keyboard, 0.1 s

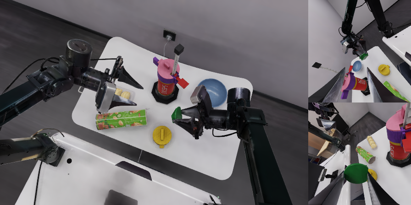R 83 671 164, -89 43 18, 41 55 72, 52. L -52 572 201, 92 28 -27, -39 60 -70, 51. Camera 912, 0 95 30, 100 0 0

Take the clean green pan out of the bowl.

R> a9 r10 k1 e2 j3 x14 L> s1 x1
